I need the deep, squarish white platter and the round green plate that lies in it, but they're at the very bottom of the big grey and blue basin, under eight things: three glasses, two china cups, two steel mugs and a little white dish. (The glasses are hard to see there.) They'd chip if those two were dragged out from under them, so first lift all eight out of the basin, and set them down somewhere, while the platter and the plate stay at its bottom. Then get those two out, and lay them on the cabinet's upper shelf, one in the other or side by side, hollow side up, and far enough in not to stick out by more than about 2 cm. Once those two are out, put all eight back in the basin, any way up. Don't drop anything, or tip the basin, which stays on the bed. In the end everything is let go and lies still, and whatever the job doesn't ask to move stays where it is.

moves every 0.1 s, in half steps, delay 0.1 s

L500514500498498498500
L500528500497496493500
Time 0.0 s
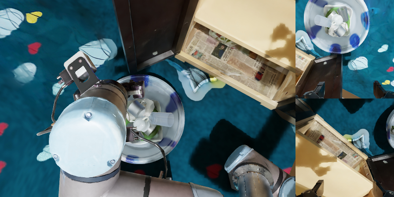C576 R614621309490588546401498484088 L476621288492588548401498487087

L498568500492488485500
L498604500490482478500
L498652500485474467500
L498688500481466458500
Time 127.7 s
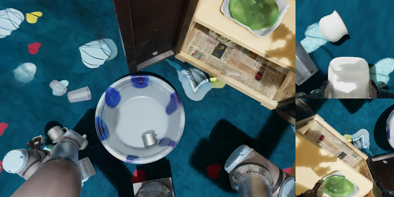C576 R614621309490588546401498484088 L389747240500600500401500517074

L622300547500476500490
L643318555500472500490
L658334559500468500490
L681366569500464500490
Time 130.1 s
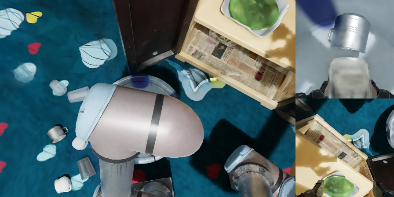C576 R614621309490588546401498484088 L490762282500600499412500452074

L500530498
L500516500
L500508500
L500506500
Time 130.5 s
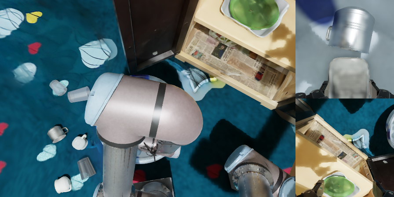C576 R614621309490588546401498484088 L490766282500600499412500452074

hold
hold
hold
hold
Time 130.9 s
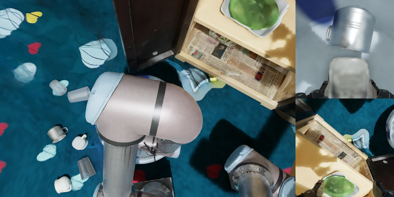C576 R614621309490588546401498484088 L490767282500600499412500452074

hold
L500498500500500500514
L500498500502500500513
L500498500502500500513
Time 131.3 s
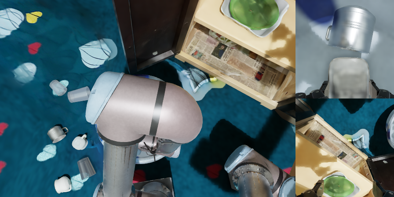C576 R614621309490588546401498484088 L490767282500600499412500452074

L500498500502500500513
L500498498500500500509
hold
hold
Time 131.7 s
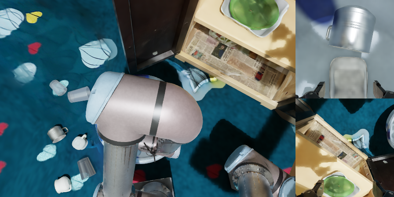C576 R614621309490588546401498484088 L490767282500600500412500452087

hold
hold
hold
L500488502
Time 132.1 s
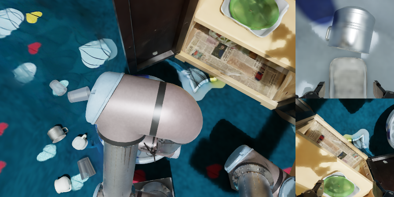C576 R614621309490588546401498484088 L490767282500600499412500452087

L500474502
L492438497500502500500
L487406492500506500500
L460370471498518500500
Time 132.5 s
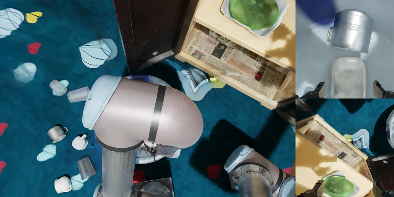C576 R614621309490588546401498484088 L490764282500600499412500452087

L437344453496530499500
L414328435494540501500
L399318424494546501500
L385322412492554501500
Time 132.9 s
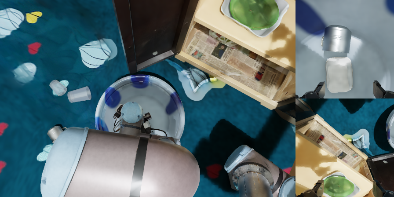C576 R614621309490588546401498484088 L483746278500600498408499462087

L374328404490560500500
L360348393490570498500
L347366383488578498500
L333400372487588496500
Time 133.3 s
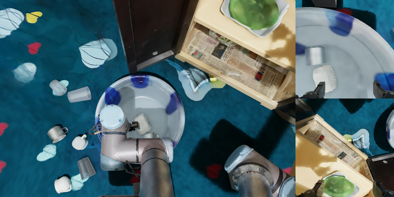C576 R614621309490588546401498484088 L468725267499600494401498486087

L324430365485594493500
L317458359483598493500
L313476357483602493500
L311498357481602491500
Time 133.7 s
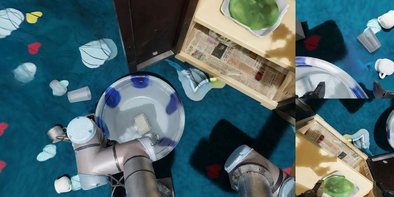C576 R614621309490588546401498484088 L448716251498599489403501524087

L310516354481602491500
L311544357481596491500
L315568361483592491500
L326600367483582491500
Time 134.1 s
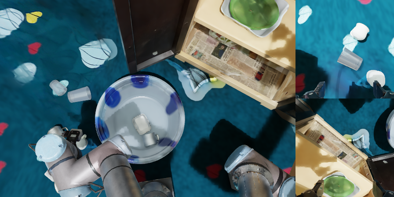C576 R614621309490588546401498484088 L425717235495598483421507561087

L337624375485572491500
L355634388487560492500
L371640399489552492500
L395628415491542492500
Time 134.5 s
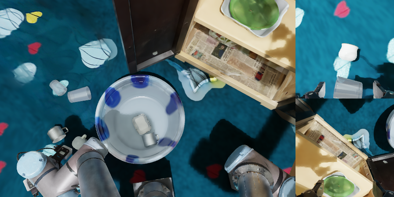C576 R614621309490588546401498484088 L405730220493597479444514582087

L414616431493534495500
L442592450494522497500
L463572465496514497500
L479548478498506500500
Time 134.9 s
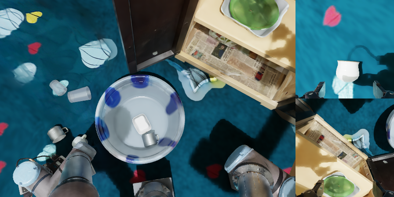C576 R614621309490588546401498484088 L395744212492597477457518589087

L488530488
L493516493
L497510495
L498506498
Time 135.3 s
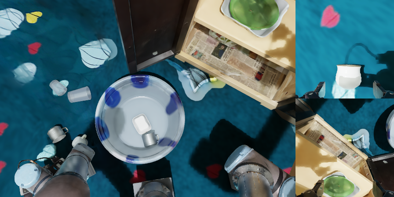C576 R614621309490588546401498484088 L393748210492597476459518589087

L498504498
hold
hold
hold
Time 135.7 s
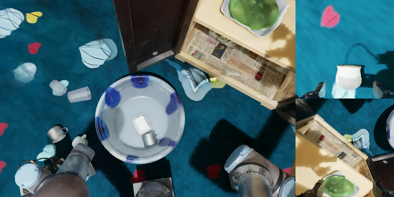C576 R614621309490588546401498484088 L393749209492597476459518589087

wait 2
L498512502494502497500
L496524501489504494500
L492552497481506491500
L491574492477506490500
L492588485481506491500
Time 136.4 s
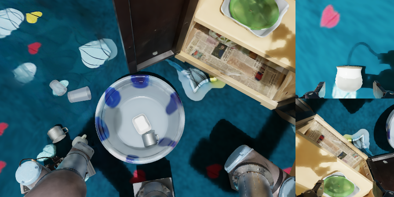C576 R614621309490588546401498484088 L392752209493596473460523589087

L493592479487504494500
L496586477492502497500
L496578475
L497560479
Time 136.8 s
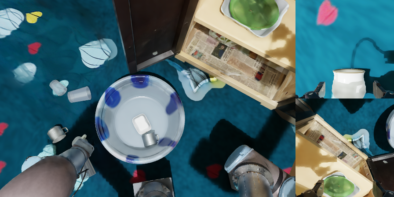C576 R614621309490588546401498484088 L391762207495594467463529588087

L499544484
L500528490
L499516494
L500506498500500500460
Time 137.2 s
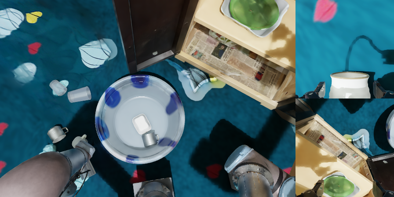C576 R614621309490588546401498484088 L391768205496594466463530588087

L500500500500500500460
L500498502500500500460
L500496502
L500496502500500500460
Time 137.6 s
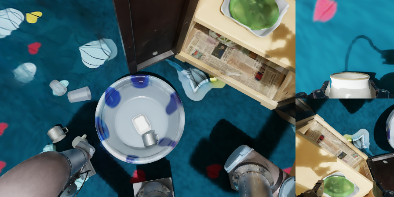C576 R614621309490588546401498484088 L391769205496594466463530588069

L500496502500500500460
L500496502500500500460
L500496502500500500460
hold
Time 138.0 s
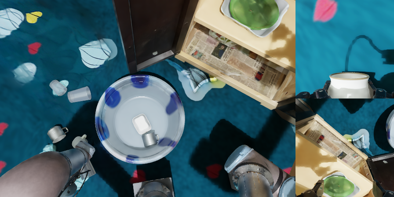C576 R614621309490588546401498484088 L391769205496594466463530588066

hold
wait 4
L500488500
L500476500
L508438503
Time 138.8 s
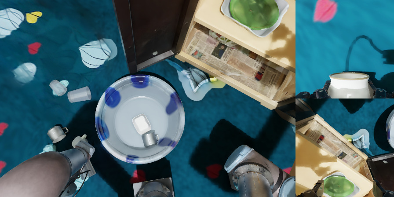C576 R614621309490588546401498484088 L391768205496594466463530588066

L517404507
L539364521500496500490
L559334532500492500490
L578314544500488500490
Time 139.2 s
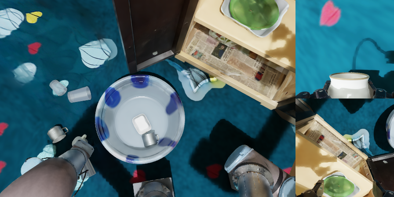C576 R614621309490588546401498484088 L392757206496594466463530588066

L591304550500488500490
L608308559500486500490
L621314567500484500490
L643336579500482500490
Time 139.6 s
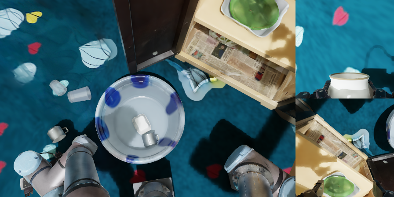C576 R614621309490588546401498484088 L402734213497594466458530586066

L660356588500480498490
L678390597500478498490
L689418605500476498490
L698448611500474500490
